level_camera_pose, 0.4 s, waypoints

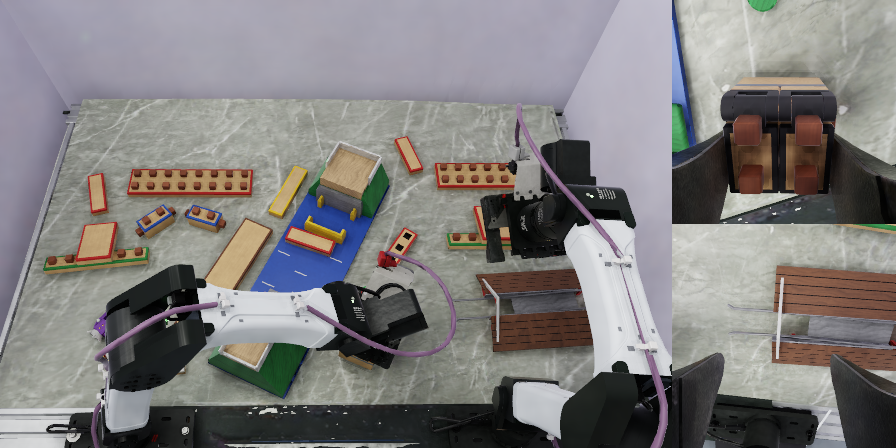R 313 788 439, -6 91 42, 99 1 14, 78. L 75 919 334, 19 87 45, 91 2 -41, 64. Camera 974, 3 85 52, 100 -3 0
R578697360494591542599501514078 L519730333519587545591502459064

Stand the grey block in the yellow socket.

R578697360494591542599501514079 L520724334522586546591499459023
